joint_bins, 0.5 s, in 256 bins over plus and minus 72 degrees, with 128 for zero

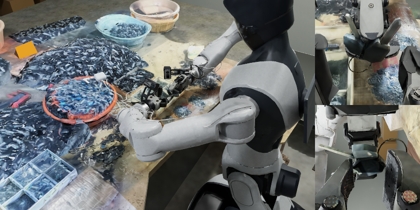R joints 24 -47 -51 -106 88 -35 23, 385 7 131, 14 99 -9, -1 -8 -100, 26. L joints 4 -45 18 -83 43 -47 47, 394 32 133, -13 -99 1, -99 13 0, 57. Camera -132 896 928, 42 -63 -65, -83 -56 1

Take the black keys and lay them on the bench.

128 128 128 128 128 128 128 0 125 125 132 127 124 131 127 124
